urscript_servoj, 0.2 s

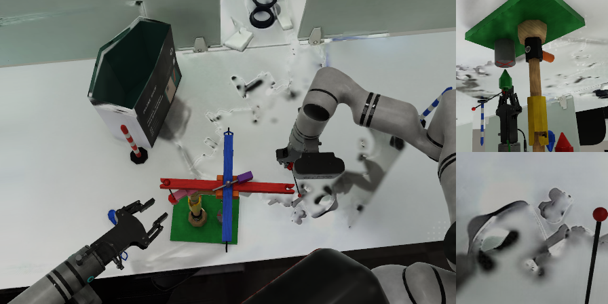R joints 34 86 -122 -75 62 78 -119, 320 -272 49, 0 5 -100, 52 85 4, 20. L joints -23 -94 105 58 -125 -71 -75, 357 64 210, 17 -94 -30, 98 16 6, 34. Camera 124 49 1017, 30 -20 -93, -57 -82 0
servoj([0.5980, 1.4965, -2.1257, -1.3123, 1.0822, 1.3612, -2.0838]) # right
rq_move(177) # right
servoj([-0.4088, -1.6440, 1.8307, 1.0169, -2.1761, -1.2365, -1.3167]) # left
rq_move(120) # left

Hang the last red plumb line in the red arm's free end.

servoj([0.5554, 1.4744, -2.0771, -1.2929, 1.1936, 1.4168, -2.0843]) # right
rq_move(255) # right
rq_move(117) # left
